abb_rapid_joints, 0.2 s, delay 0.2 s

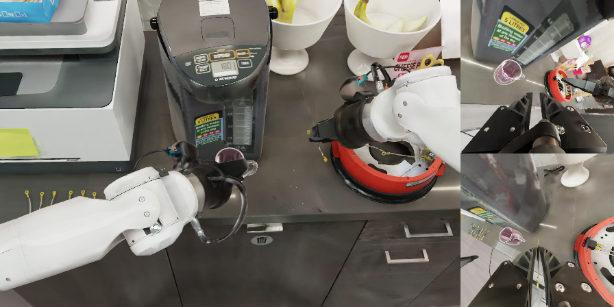R joints 34 -36 -42 -92 132 42 -4, 540 -177 154, 41 45 -79, 34 -88 -32, 1. L joints 6 -42 -2 -120 -149 -9 42, 461 -30 163, 59 -57 -58, 1 -71 71, 12. Camera 17 12 869, 57 -3 -82, -6 -100 0
T_ROB_R: MoveAbsJ [34.0,-36.1,-41.6,-91.9,132.1,42.0,-4.2], vmax, fine, tool0;
T_ROB_R: g_MoveTo 0.5;
T_ROB_L: MoveAbsJ [6.4,-41.7,-2.0,-120.4,-149.5,-8.6,42.5], vmax, fine, tool0;
T_ROB_L: g_MoveTo 12.5;

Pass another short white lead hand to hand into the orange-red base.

T_ROB_R: MoveAbsJ [33.5,-37.5,-42.4,-85.6,115.3,43.5,6.0], vmax, fine, tool0;
T_ROB_R: g_MoveTo 0.0;
T_ROB_L: MoveAbsJ [3.4,-33.9,-0.3,-118.1,-147.3,5.9,42.1], vmax, fine, tool0;
T_ROB_L: g_MoveTo 12.9;
